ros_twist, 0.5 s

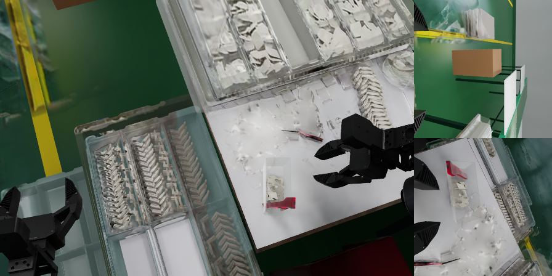R 339 -329 121, 27 50 -83, 88 -48 -1, 43. L 474 223 187, 95 -15 -28, -15 -99 2, 94. Camera 136 -1 969, 38 -13 -92, -32 -95 0

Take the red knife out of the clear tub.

right_twist: {linear: {x: -0.072, y: 0.120, z: -0.040}, angular: {x: -0.49, y: 0.23, z: 0.20}}
right_gripper: {position: 0.044}
left_twist: {linear: {x: 0.000, y: 0.000, z: 0.000}, angular: {x: 0.00, y: 0.00, z: 0.00}}
left_gripper: {position: 0.094}
